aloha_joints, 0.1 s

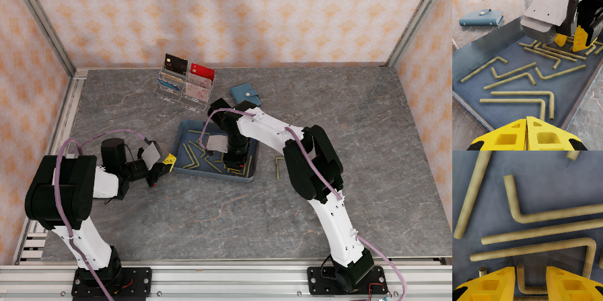R joints 38 133 106 -62 0 -39, 353 -25 15, 1 1 -100, 98 -22 1, 24. L joints 3 102 27 38 53 34, 336 169 55, 48 -80 -36, -87 -49 -6, 0. Camera -149 9 952, 50 0 -87, -1 -100 0
[0.047, 1.784, 0.478, 0.670, 0.927, 0.596, 0.00, 0.669, 2.315, 1.851, -1.081, 0.008, -0.679, 0.26]

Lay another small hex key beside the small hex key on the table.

[0.049, 1.801, 0.466, 0.614, 0.897, 0.593, 0.00, 0.679, 2.323, 1.848, -1.095, 0.010, -0.677, 0.00]
